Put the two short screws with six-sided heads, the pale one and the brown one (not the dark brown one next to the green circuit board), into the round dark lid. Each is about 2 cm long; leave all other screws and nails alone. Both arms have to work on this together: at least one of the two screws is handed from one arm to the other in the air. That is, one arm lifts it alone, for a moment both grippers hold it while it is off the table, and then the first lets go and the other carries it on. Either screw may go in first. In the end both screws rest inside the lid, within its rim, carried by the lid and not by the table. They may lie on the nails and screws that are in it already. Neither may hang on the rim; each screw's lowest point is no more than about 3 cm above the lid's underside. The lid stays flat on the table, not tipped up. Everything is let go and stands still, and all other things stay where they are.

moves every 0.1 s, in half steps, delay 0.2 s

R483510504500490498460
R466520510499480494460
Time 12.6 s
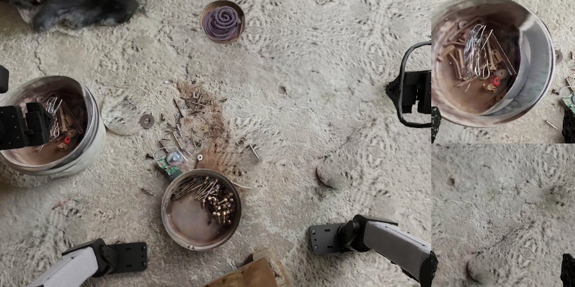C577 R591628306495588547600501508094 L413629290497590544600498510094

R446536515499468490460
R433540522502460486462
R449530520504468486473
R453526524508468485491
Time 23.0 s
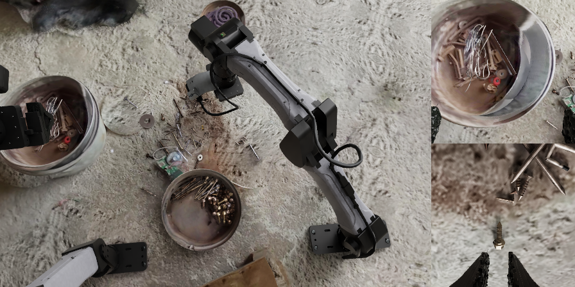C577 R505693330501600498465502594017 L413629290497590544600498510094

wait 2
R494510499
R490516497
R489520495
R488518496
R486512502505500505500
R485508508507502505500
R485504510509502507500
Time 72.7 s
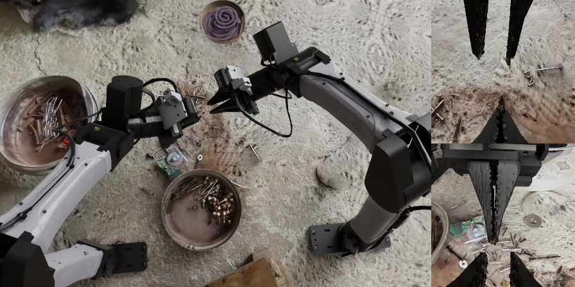C577 R496662308413539470468502595020 L489668304580554526532498405003

L501502504
L501502504
L499504504
L501504504
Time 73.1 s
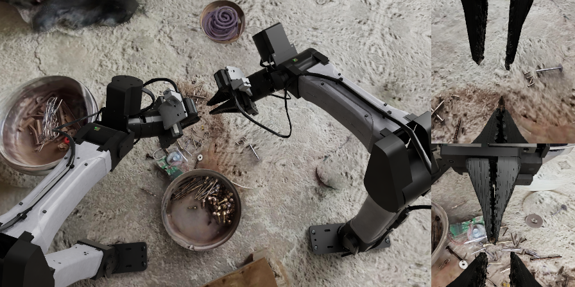C577 R496661308413539470469502595020 L489668304580554526532498405003

L499502504
L500504502
L500504502
L500504502
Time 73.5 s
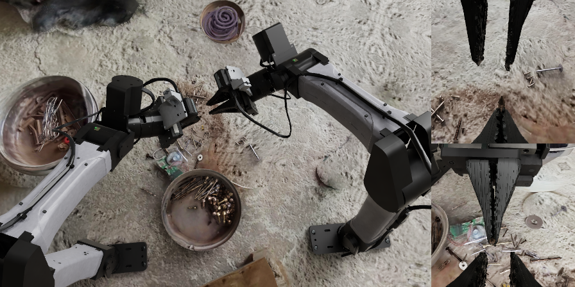C577 R495661308413538470468502595020 L489668304580554526532498405003

L500504502
L500504502
L500504502
L500504502
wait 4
R496500498
R493502495
R487504492
R485502492
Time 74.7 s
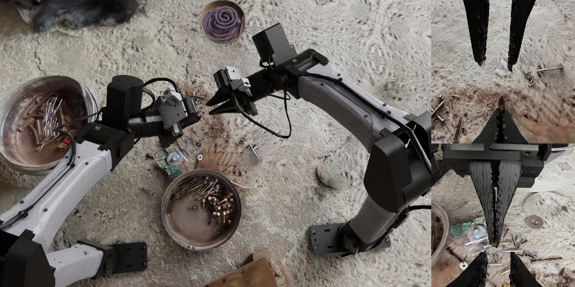C577 R495662307413538470468502595020 L489668305580554526532498405003

R488498496
R488496500
R488496502
R488498500
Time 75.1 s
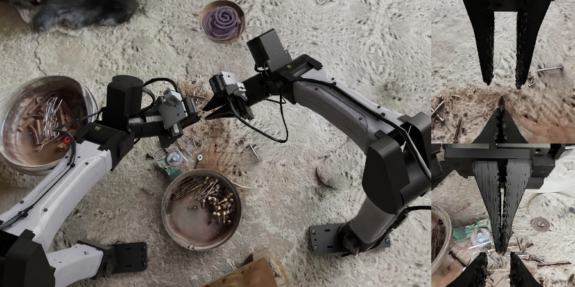C577 R493663305413538468467504594020 L489668305580554526532498405003

R488498500
R490498501
R493496505506504499500
R497496508506504499500
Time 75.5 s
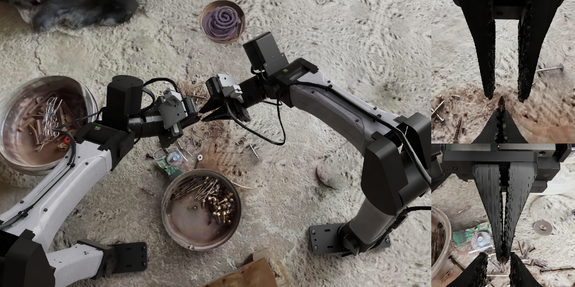C577 R491664304413537468467504594020 L489669305580554526532498405003

R499494510506504499500
R501494510506504499500
R501494508506504499500
R501494508506504499500
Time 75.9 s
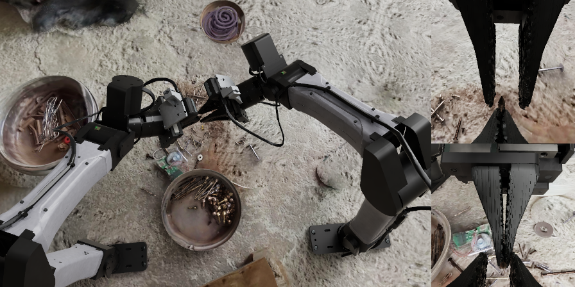C577 R490664304413537468467504594020 L489669305580554526532498405003

R501494508506504499500
R501494508506504499500
R501494508506502497500
R501494508506502497500
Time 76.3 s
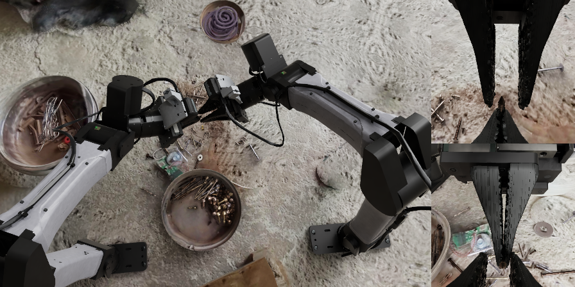C577 R490664304413537468467504594020 L489669305580554526532498405003

R501494508506502497500
R501494508506502499500
R501492508506502499500
R501494508506502497500
R501494508506502497500
R501492508506502499500
R501492508506502499500
R501494508506502497500
R501494508506502497500
R501494508506502497500
R501494508506502497500
R501494508506502499500
R501492508506502499500
R501492508506502499500
R501492508506502499500
R501492508506502499500
R501492508506502499500
R501492508506502499500
R499492508506502499500
R501492508506502499500
R501492508506502499500
R501492506506502499500
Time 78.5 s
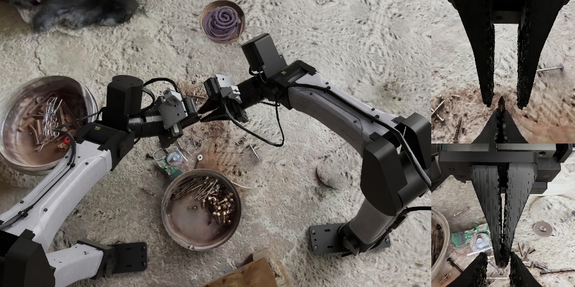C577 R490664304413537468467504594020 L489669305580554526532498405003

R499492506
R499492506
R499490506
R499490504
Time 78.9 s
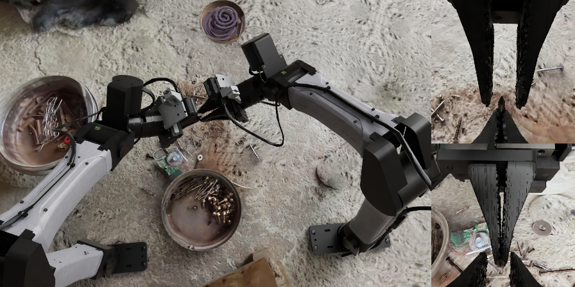C577 R490664304413538469468504595020 L489669305580554526532498405003

R499490504
R499490504
R499490504
R499490504
R499490504
R499490504
R500490502
R502492500
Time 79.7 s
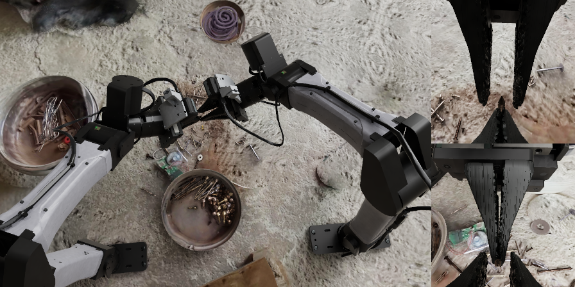C577 R490664305413538470468503595020 L489669305580554526532498405003

R502494498
R502494498
R502494498
R502494498
R502494498
R502494498
R502494498
R502494498
R502496498
R500498498
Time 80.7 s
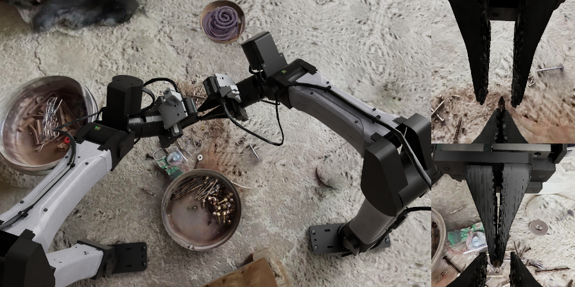C577 R490663305413538470468502595020 L489669305580554526532498405003

hold
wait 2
R500502500498500500495
R500502500498500500495
R500502500498500500491
